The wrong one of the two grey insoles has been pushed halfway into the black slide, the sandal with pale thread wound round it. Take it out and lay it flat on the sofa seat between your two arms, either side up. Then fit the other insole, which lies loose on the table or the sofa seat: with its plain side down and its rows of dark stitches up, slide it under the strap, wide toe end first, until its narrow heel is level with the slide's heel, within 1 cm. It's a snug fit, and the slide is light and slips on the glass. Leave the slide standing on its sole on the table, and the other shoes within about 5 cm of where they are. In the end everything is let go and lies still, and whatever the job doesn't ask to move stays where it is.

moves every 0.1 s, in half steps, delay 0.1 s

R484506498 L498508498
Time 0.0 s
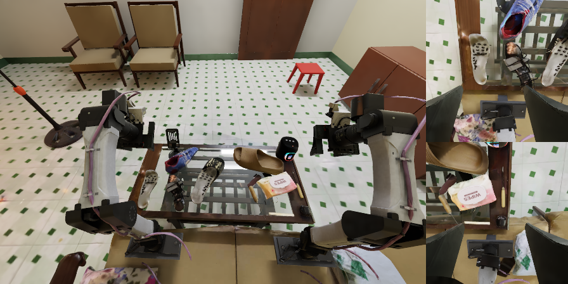C550 R604626344499588548600503497087 L428627353502588548600499498087

R465512497 L496514499
R425522497506502499500 L491528495500498500500
R396524492512506498500 L487534494
R374526481514510500500 L480542489504496501500
R372530481514518500500 L478546487504496501500
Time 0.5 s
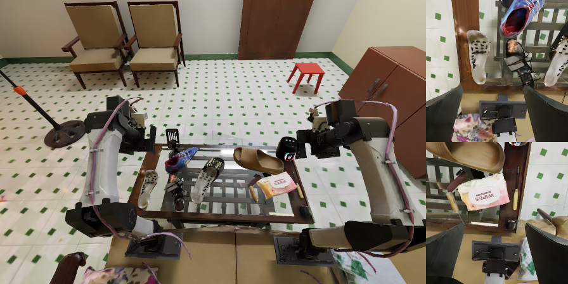C550 R588633345496588547600502504087 L427635352502589545600498499087

R370538486514522500500 L478552487502496502500
R373540491514526500500 L478554487
R375538493516526500500 L478556487502498500500
R374540499516528500500 L478556487504498499500
R373548503516526500500 L480556487504498499500
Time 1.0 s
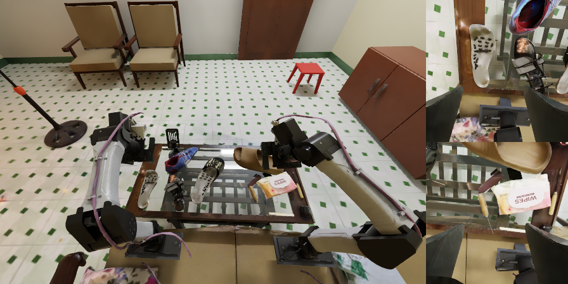C550 R557643340496585552600501506087 L422649349499590543600499504087

R371550506516526500500 L482556489504498499500
R369548504518524501500 L480556489504498499500
R365544507519522503500 L480556491502498500500
R360536511521520507500 L480556491
R356528514524518509500 L480556491504500499500
